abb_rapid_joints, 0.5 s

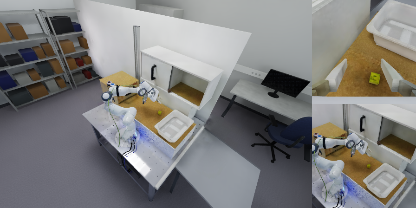R joints -59 -69 57 -155 28 139 79, 422 -100 188, 38 -63 -68, -86 -50 -1, 71. Camera -615 -879 1257, 58 48 -66, 67 -74 6
MoveAbsJ [-59.4,-69.3,56.9,-155.4,28.1,139.2,79.2], vmax, fine, tool0;
g_MoveTo 70.9;

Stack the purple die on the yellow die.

MoveAbsJ [-51.7,-52.6,40.0,-147.6,27.6,145.7,50.1], vmax, fine, tool0;
